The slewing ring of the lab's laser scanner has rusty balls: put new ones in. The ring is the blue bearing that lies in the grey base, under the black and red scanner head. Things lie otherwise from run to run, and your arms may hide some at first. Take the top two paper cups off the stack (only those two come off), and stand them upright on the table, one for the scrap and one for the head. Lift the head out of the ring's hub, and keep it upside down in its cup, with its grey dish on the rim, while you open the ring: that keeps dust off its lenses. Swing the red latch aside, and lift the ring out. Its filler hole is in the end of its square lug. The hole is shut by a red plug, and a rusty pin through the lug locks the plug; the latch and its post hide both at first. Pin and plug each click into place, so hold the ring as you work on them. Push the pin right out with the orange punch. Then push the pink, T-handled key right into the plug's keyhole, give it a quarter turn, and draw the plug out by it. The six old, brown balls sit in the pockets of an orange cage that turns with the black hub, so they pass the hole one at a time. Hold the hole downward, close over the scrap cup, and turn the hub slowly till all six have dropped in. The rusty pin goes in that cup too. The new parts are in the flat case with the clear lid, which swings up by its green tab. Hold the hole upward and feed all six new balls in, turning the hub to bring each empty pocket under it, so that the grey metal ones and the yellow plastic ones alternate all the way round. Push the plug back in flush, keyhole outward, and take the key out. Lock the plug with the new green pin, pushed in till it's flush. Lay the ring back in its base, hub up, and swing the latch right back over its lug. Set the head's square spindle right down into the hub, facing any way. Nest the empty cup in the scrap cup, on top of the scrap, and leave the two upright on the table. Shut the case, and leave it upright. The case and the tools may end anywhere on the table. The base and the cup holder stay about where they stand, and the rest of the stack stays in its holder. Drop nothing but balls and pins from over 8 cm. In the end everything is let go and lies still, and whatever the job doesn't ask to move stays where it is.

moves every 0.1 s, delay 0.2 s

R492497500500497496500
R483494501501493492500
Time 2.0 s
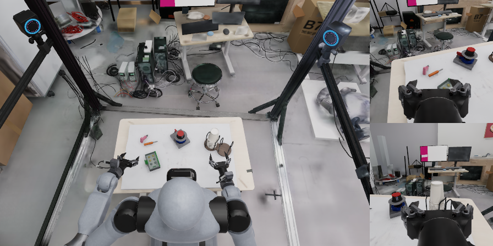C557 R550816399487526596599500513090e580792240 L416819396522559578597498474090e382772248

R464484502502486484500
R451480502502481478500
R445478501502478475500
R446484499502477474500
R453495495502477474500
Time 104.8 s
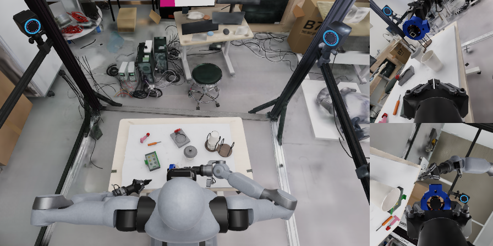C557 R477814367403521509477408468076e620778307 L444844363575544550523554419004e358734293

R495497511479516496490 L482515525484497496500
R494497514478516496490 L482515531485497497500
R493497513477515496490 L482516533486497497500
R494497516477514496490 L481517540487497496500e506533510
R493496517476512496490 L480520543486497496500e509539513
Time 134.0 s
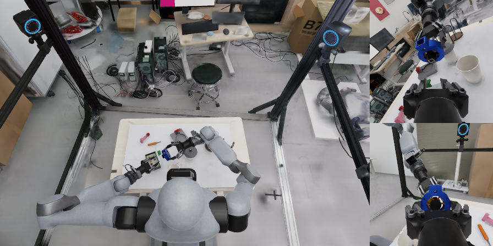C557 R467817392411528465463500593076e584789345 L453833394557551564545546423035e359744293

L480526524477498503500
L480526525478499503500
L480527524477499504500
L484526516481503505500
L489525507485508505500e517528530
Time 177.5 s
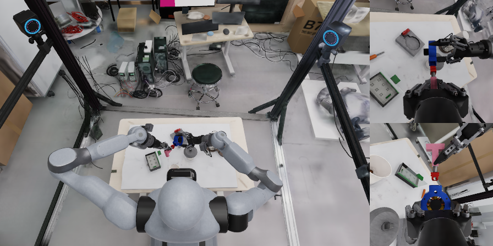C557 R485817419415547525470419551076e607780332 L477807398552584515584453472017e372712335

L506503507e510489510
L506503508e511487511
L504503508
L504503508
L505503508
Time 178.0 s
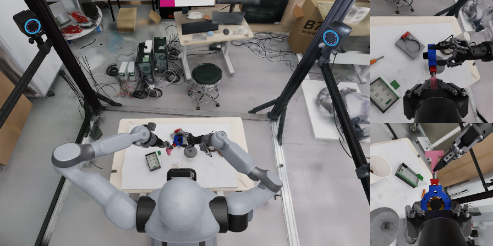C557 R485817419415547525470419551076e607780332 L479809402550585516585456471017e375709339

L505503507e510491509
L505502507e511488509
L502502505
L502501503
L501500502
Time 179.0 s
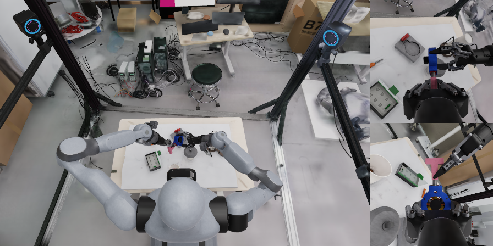C557 R485817419416547525470419551076e607780333 L481811405550585516585455471017e380704344

R499500499499499499490 L501500501502501503490
R499500499498499498490 L501500501504502505490
R499499499497498496490 L500499501506503508490
R498499499497497495490 L500499500506504510490e516480508
R498499500496496494490 L500499501509506514490e524475511
R498500499495496492490 L499499501511508517490
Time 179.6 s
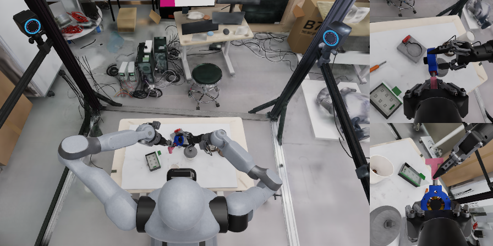C557 R486817419418553522465423553076e606779336 L481811406542589520587466465017e385700347

R498499499494496491490 L499499500512509519490
R499499499493495490490 L500499501513509521490
R499500499493495489490 L500499501514510522490
R499499499493495489490 L500499501514510521490
R499499499494495490490 L500499500512509519490
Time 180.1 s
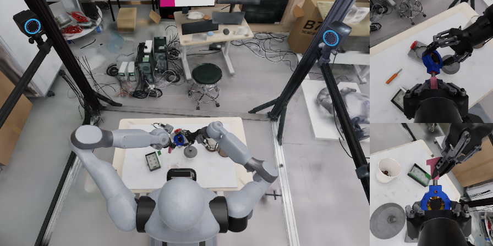C557 R486818419428568510448437557076e601774346 L480811406513593534586506449017e401689355

R499499499494496491490 L500499501511508518490
R499500499495497493490 L500500501509507515490
R499500499496497495490 L500500500508506512490
R498500499496498496490e497480515 L500500500506504509490
R499500499497498496490e499477514 L500500500504504508490e511510509
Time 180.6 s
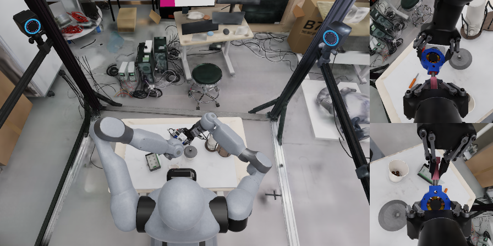C557 R486818418438579499436450558076e595768355 L480810406491587549572540443017e420684362

R500499500499499497490 L502500500502502504490e501510506
L502501500
L501500499
L500499498
L499498496
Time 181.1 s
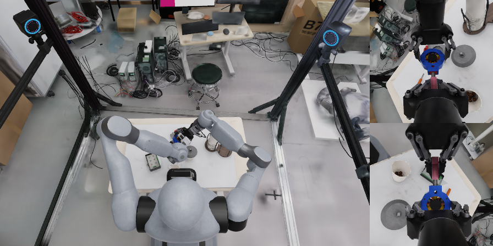C557 R486818418442581496433454558076e594763359 L479810406487584553567547443017e424686364

Re505487503 L497497493e488506500
Re506485503 L496497491e485507500
R505502502 L498497489
R505503502 L497498489
R505503503 L497498490
R505502503e504491501 L497498493
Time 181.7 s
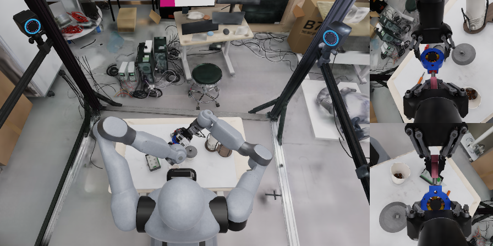C557 R485817417441581495433454558076e594759360 L478809403487584553568547443017e421687363

R505502503e505489502 L498499495
R507503504 L499500497
R506503503 L499500497e495503500
R505503503 L499500498e495503500
R505503503 L500500497
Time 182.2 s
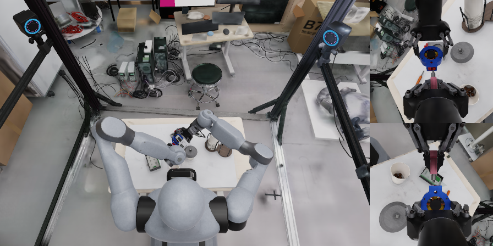C557 R485817417441581495433454558076e595757361 L477808402487584553568547443017e420686363

R505503503 L501500498
R505503503 L500500498
R505503503 L500500498
R504502503 L500500498
R503502502 L500500498
R502501501 L500500498
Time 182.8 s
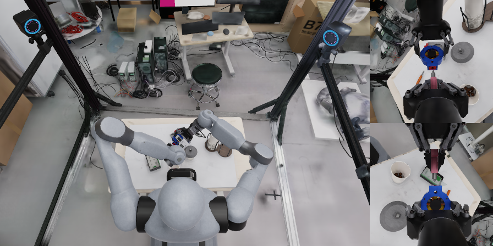C557 R485817418441581496433454558076e595757361 L477808402487584553568546443017e419687363

R502501501
hold
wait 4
L488501500499500498490
L476503500499499496490
L463513517497498493490
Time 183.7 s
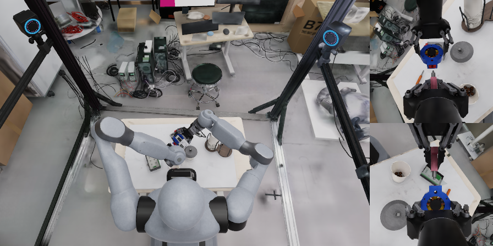C557 R486818418441581496433454558076e595757361 L476808401489584552568545442017e414688361

L461522532495498491490
L454527542495495491490
L457529543496495491490
L457532542496495492490e478516491
L458533542496496492490e487514496
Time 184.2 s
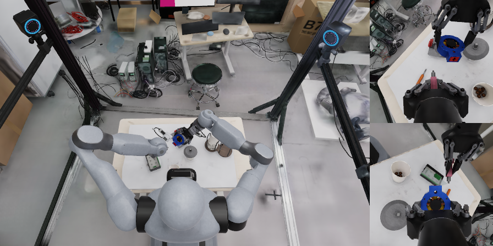C557 R486818418441581496433454558076e595757361 L459818415501588547575530441017e394695353

L458535542496496493490
L457537542496495493490
L460539540497496492490
L460540540497496493490
L460543538497496494490
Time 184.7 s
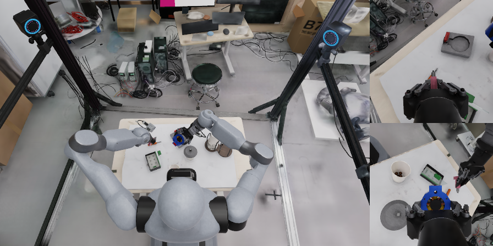C557 R486818418441581496433454558076e595757361 L441836433514590540581513443017e389706353

L462544539497497494490
L467541533498498495490
L471537529499498496490e509540511
L483528517e506532506
L491522509
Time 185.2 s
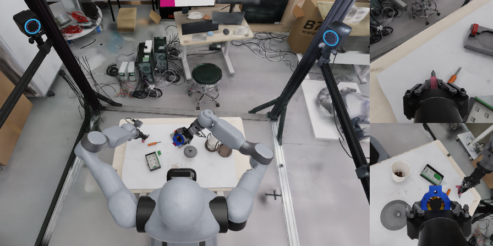C557 R486818418441581496433454558076e595757361 L426856448523590536584500445017e391721359

L500512504
L501507502
L500502502
L501501502
L501500501500500500523
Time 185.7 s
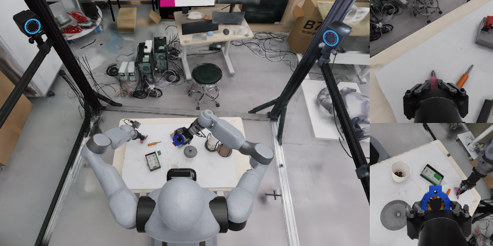C557 R486818418441581496433454558076e595757361 L423863449523590536584500446017e393729360

L501500501500500500523
L501500501500500500520
L501500501500500500506
hold
hold
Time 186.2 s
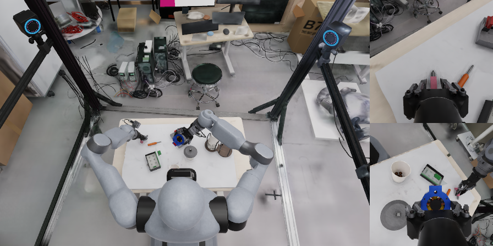C557 R486818418441581496433454558076e596758360 L423863450523590536584500446038e393728360

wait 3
R496500495496501504490 L500494499
R491499490493502508490 L499487498
R483499481486505515490 L499476495501501500500
R476497473481507521490 L499470490501503500500
R474500469477508524490 L505472477502508499500
R473500468476509526490 L510477467502513499500
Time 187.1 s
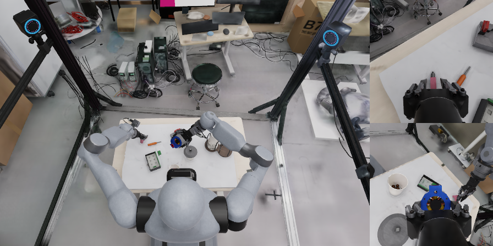C557 R479817410426566485445455570076e596764356 L423855448523590537583501445039e389724357

R472499468476509526490 L515488450503518499500e469489469
R472500466476508526490 L520492443505521498500e467494465
R471499466476508526490 L523495436504523497473
R470499465475508526490 L525494436504524498473
R473498468477507524490 L523495436505523498480e476499466
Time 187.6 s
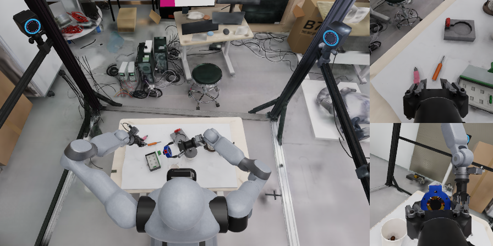C557 R466815393404518479475474593076e595782343 L430848426536587534561506421031e377717343

R474499470479507522490 L522497435504523498495e475504464
R482498480485505516490 L521507440500515495500
R488499485490503511490 L521517448497508494500
R495497496496502505490 L513527458495500495500
R497499498 L510528468493496495500e498518499
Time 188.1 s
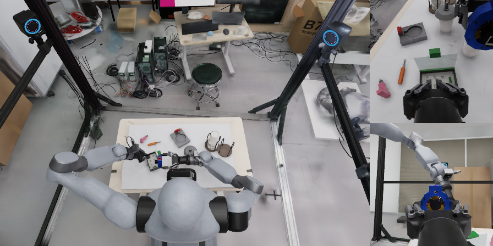C557 R456815380402481489489500599076e589797330 L441850398549583525534508406012e369718331

R498497501e496504497 L505517482495497497500
R499497500e496504497 L501505495
R498496499 L500499502
R498497499
R498496499
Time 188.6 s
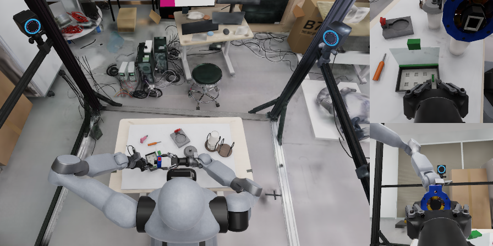C557 R456815380402480491490501600076e588799328 L444857390552583521537500407012e368723331

R498496499
R498496499
R498497499
R498497499
R499497499
R499497499
R499498499
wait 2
L501501500
L502503501
L503505501
L505506502
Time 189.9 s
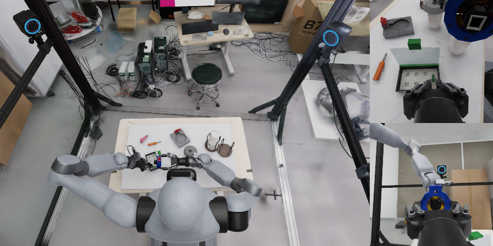C557 R455815380402480490490501600076e588799328 L444857390552583522538500407012e368723331

L504507501
L503506501
L501506500
L501505500
L500505500
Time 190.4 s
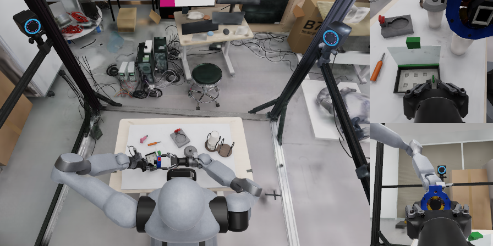C557 R455815380403480490490501600076e588799328 L445860391552582522538500407012e369725334

L501504500
L501504500
L501504500
L500504500
L499504499
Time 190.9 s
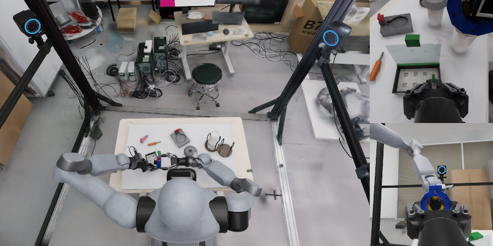C557 R455814380403480490490501599076e588799328 L445862391553582522538501407012e370726335

L498504498
L498504497
L498504497
L498504497
L498504497
L498504497
L498504497
L498504497
L498504497
L498504497
L498504497
L498504497
L498504497
L498503497
L498501497
L498501497
L498502497
L499502498
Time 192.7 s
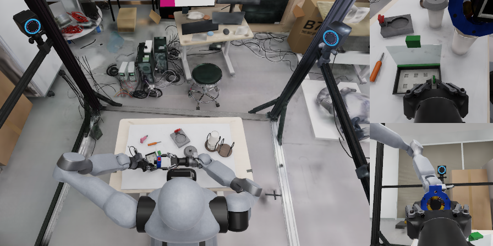C557 R455814380403480490490501600076e588799328 L445862391553582522538501407012e370726335

L499502498
L499502497
L499502498
L499502498500500501489
L499502498500500501489
L500501497500500500495
L500499496
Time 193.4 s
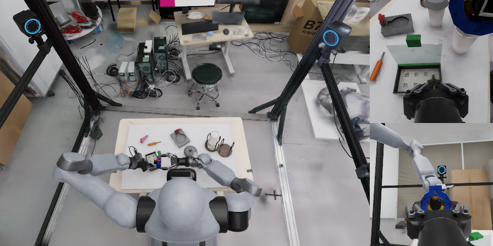C557 R455814380403480490490501600076e588799328 L445862392552582523538501408005e370726335

L500496496
L500493497
L499488498
L498484497
L499486498
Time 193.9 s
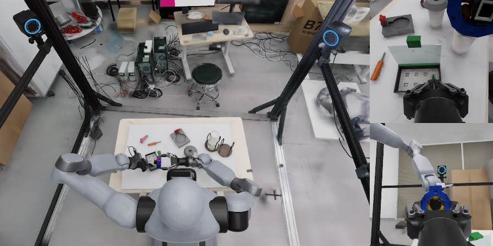C557 R455814380403480490490501600076e588799328 L444859391552582522538501408005e369724333

L500489498
L500494497
L500498498
L501500498
L501500498
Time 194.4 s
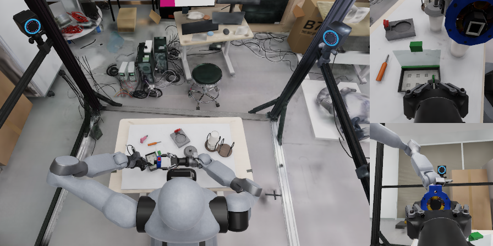C557 R455814380403480490490501600076e588799328 L444855391552582523538501408005e367722329

L501500498
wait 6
L500492500
L500483501
L500462503499499500497
L500446503
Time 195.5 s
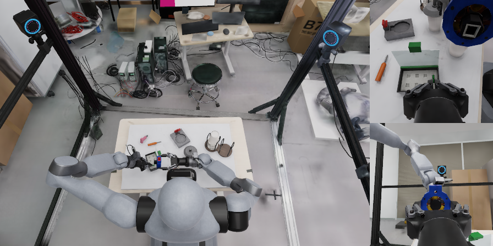C557 R455814380403480490490501600076e588799328 L444853390552583522538501407005e366721327

L503434506500499500497
L503433505499499500497e485503457
L504432506e488509461
L503430509501498499497
L505436505500501500497
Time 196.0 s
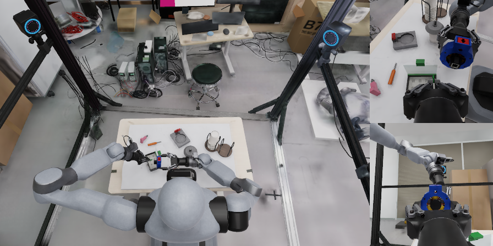C557 R455814380403480490490501600076e588799328 L443823390550584519540497408005e361718311

L507441501500504501497
L514462489501513506497
L522479478502521509497
L523495473501521509497
L518501478501517508497
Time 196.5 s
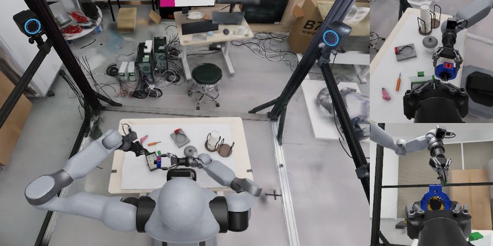C557 R455814380403480490490501600076e588799328 L448801386546588510525498403005e360715306

L510503487500509505497
L504501495500503501497
hold
hold
hold
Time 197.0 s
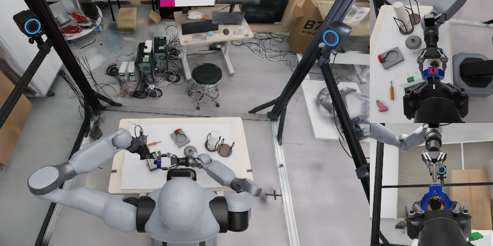C557 R455814380403480490490501600076e588799328 L453801380541591504510500401005e363710313

hold
L500502500
L500504500
L498509500
L497513500
L497514499e503494505
L497514500e504492506
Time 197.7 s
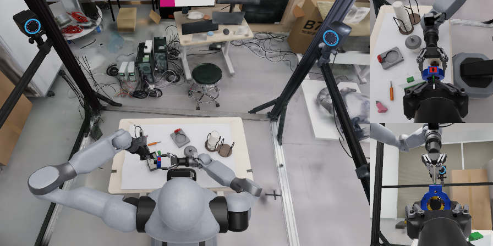C557 R455814380403480490490501600076e588799328 L453804380541591504510500400005e363710313

L499508501
L502503502
L504501502
L504501502
L505500502e506488509
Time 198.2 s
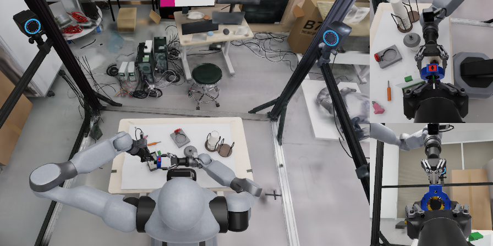C557 R455814380403480490490501600076e588799328 L453808380541591504510500400005e364708315

L506500501e508486510
L504501500
L504501500
L502501500
Le503495504
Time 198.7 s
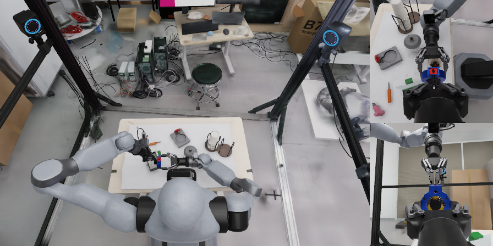C557 R455815380403480490490501600076e588799328 L455808380541591504510500401005e366704317

Le503495503
hold
hold
hold
L501501500
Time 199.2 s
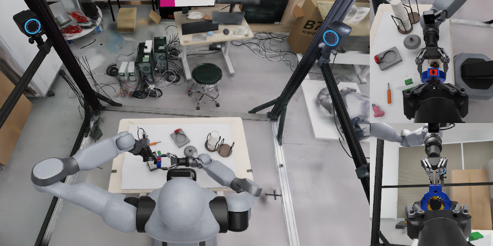C557 R455815380403480490490501599076e588799328 L456808380541591504510500400005e367702319

L503501500
L503501500e507489507
L504501500e508487507
L502500499
R499498500 L502500499
R499498500 L501499499
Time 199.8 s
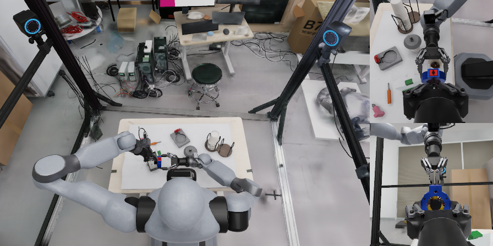C557 R455815380402480491490501600076e588799328 L456809381540591504510500401005e368699320

R499498500 L500499499
R499498500 L500499499500500500514
L501500499500500500505e505491503
L501500499500500500509e506488503
L502498499500501500505
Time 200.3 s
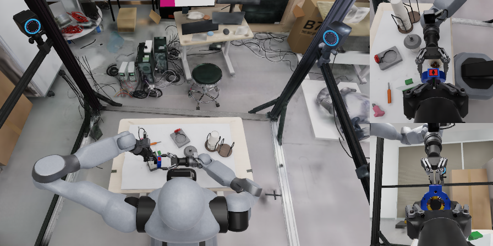C557 R455814380403480491490501600076e588799328 L456809381540591504511500401011e369698320

L502498499500501500505
L502498500
L500498500
L498498500
R501502500 L493498500
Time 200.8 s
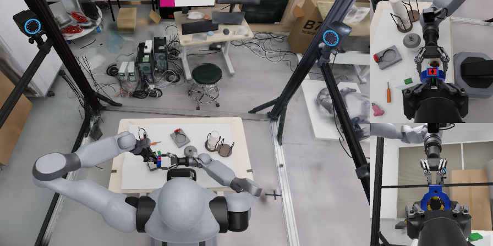C557 R455814380403480490490501600076e588799328 L456809380540592504510500400015e370695320

R501503500 L489498500e498496491
R502503501 L490499501e500494493
R502503501 L492499502
R502502501 L496499501
R502502501 L499499502
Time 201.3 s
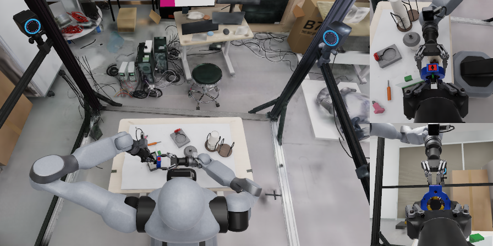C557 R455814379403479490490500599076e588799328 L452808379540592504510500400015e369695318

R502503501 L500499502
R502503502 L500499502
R502503502
R502503502
R502503502
R502503502
R502503502
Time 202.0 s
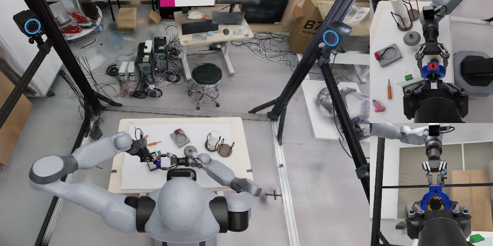C557 R455814379403479490490500599076e588799328 L452808380540592504510500400015e369694317

R502502501
hold
hold
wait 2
L500500500500500500485
L500500500500500500485
